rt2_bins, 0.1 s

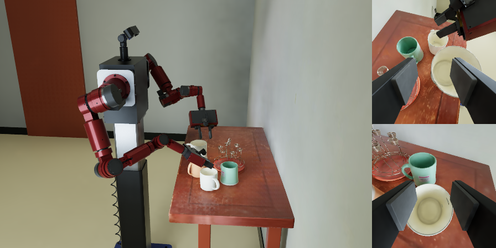R 476 -262 140, 78 28 -56, 39 -92 8, 44. L 452 -97 221, 17 -63 -76, -96 -28 2, 44. Camera 516 -1777 904, -10 93 -34, 99 10 0

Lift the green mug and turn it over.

0 144 128 127 126 134 116 111 128 128 128 128 128 128 114
